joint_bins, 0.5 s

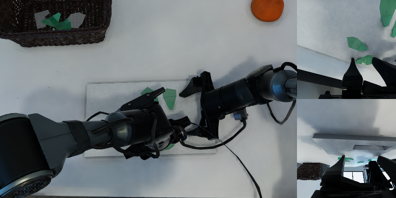R joints 20 114 -45 76 41 37, 251 -66 26, -6 65 -75, -100 -9 0, 95. L joints -62 112 -61 3 40 -93, 175 3 27, 4 -5 -100, 50 -87 6, 54. Camera 4 -4 851, 32 4 -95, 3 -100 -3

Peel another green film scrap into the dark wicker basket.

128 128 128 128 128 128 242 129 127 127 128 127 129 133
